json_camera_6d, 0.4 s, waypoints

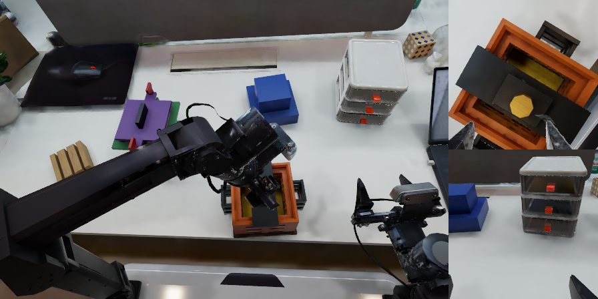R 336 71 616, -7 -80 60, 100 -9 -1, 88. L 66 57 593, 41 24 88, 55 71 -45, 49. Camera 742, -11 -48 -87
{"right": {"position": [0.336, 0.071, 0.616], "rotation": [-0.066, -0.598, -0.798, 0.996, -0.093, -0.012], "gripper": 0.088}, "left": {"position": [0.066, 0.057, 0.593], "rotation": [0.727, -0.667, -0.161, 0.548, 0.706, -0.449], "gripper": 0.049}}

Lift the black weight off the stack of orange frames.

{"right": {"position": [0.336, 0.071, 0.616], "rotation": [-0.066, -0.598, -0.798, 0.996, -0.093, -0.012], "gripper": 0.088}, "left": {"position": [0.070, 0.059, 0.589], "rotation": [0.754, -0.643, -0.134, 0.525, 0.713, -0.465], "gripper": 0.048}}
